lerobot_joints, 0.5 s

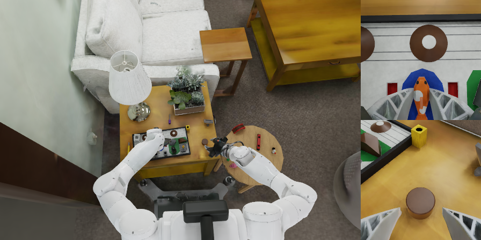R joints -65 -40 28 -86 43 14 8, 453 -140 46, 53 48 -71, 68 -74 1, 53. L joints 48 -55 -24 -78 -112 38 57, 481 162 36, 26 1 -97, 7 -100 1, 15. Camera 17 59 1433, 40 -2 -92, -7 -100 -1
{"right_j1.pos": -65.4, "right_j2.pos": -39.7, "right_j3.pos": 27.7, "right_j4.pos": -86.0, "right_j5.pos": 43.2, "right_j6.pos": 13.7, "right_j7.pos": 8.1, "right_grip.pos": 49, "left_j1.pos": 48.4, "left_j2.pos": -54.8, "left_j3.pos": -23.7, "left_j4.pos": -77.7, "left_j5.pos": -111.6, "left_j6.pos": 37.8, "left_j7.pos": 57.0, "left_grip.pos": 14}

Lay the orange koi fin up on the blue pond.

{"right_j1.pos": -65.0, "right_j2.pos": -41.7, "right_j3.pos": 27.6, "right_j4.pos": -83.8, "right_j5.pos": 43.1, "right_j6.pos": 13.7, "right_j7.pos": 8.2, "right_grip.pos": 50, "left_j1.pos": 48.7, "left_j2.pos": -55.4, "left_j3.pos": -23.3, "left_j4.pos": -77.0, "left_j5.pos": -110.9, "left_j6.pos": 37.4, "left_j7.pos": 56.4, "left_grip.pos": 0}
